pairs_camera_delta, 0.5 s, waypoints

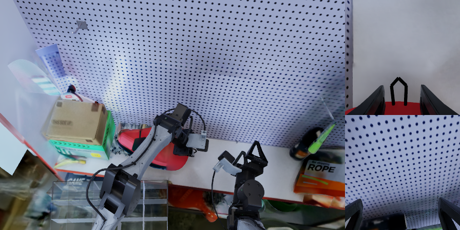R 263 121 769, 29 -79 53, 20 -50 -85, 92. L 81 142 907, 51 49 71, -18 86 -47, 41. Camera 886, 4 -60 -80

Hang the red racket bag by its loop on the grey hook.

R: position x=+0 y=+0 z=+0 grip=+1 | L: position x=+7 y=+4 z=+14 rotation rx=+0.4 ry=-1.4 rz=-0.8 grip=-5
